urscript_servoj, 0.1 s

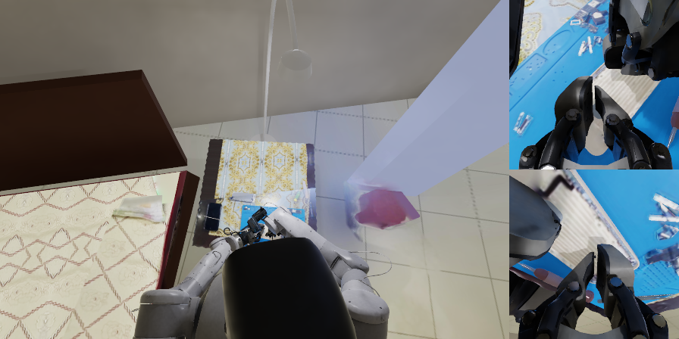R joints -63 -69 28 -84 -56 11 85, 327 -69 17, 0 0 -100, 68 -73 0, 1. L joints 94 -80 -54 -67 97 -22 14, 343 -14 31, 50 -78 -37, -84 -54 0, 0. Camera 65 30 1277, 43 0 -90, 2 -100 0
servoj([-1.1040, -1.2063, 0.4823, -1.4605, -0.9780, 0.1998, 1.4780]) # right
rq_move(253) # right
servoj([1.6377, -1.3991, -0.9477, -1.1696, 1.6868, -0.3815, 0.2471]) # left
rq_move(255) # left

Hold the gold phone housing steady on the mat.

servoj([-1.1033, -1.2060, 0.4807, -1.4615, -0.9775, 0.2007, 1.4779]) # right
rq_move(223) # right
